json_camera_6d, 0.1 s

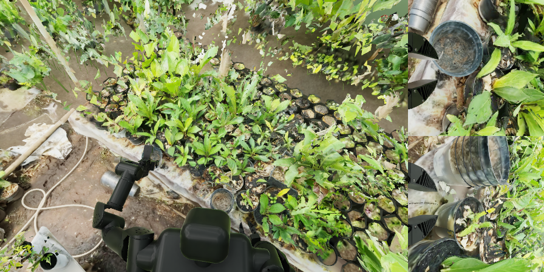R 242 520 1334, -15 -50 86, 99 -13 9, 37. L -326 169 1482, 7 -3 100, 98 17 -6, 32. Camera 1504, 1 -56 -83
{"right": {"position": [0.242, 0.520, 1.334], "rotation": [-0.068, -0.858, -0.510, 0.987, -0.134, 0.093], "gripper": 0.037}, "left": {"position": [-0.326, 0.169, 1.482], "rotation": [0.172, -0.984, -0.044, 0.983, 0.175, -0.058], "gripper": 0.032}}

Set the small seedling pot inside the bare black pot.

{"right": {"position": [0.242, 0.520, 1.334], "rotation": [-0.068, -0.858, -0.510, 0.987, -0.133, 0.093], "gripper": 0.037}, "left": {"position": [-0.306, 0.174, 1.473], "rotation": [0.265, -0.964, -0.038, 0.960, 0.267, -0.083], "gripper": 0.033}}
